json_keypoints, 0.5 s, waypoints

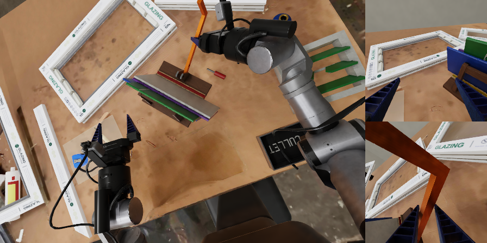R 603 -136 93, 78 46 -42, 13 -78 -61, 30. L 442 226 157, 96 -14 -25, -15 -99 -2, 103. Camera 258 -78 692, 16 17 -97, -39 -89 -22
{"right": {"points": [509.7, -191.9, 143.5, 599.7, -116.8, 108.0, 606.3, -155.5, 77.5]}, "left": {"points": [327.3, 242.0, 187.4, 433.2, 164.5, 155.8, 451.4, 286.5, 158.4]}}

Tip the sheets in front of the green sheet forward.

{"right": {"points": [451.3, -203.0, 151.7, 539.2, -124.3, 118.8, 551.3, -163.7, 93.0]}, "left": {"points": [336.3, 256.6, 234.1, 436.4, 208.4, 182.1, 444.1, 257.7, 175.6]}}
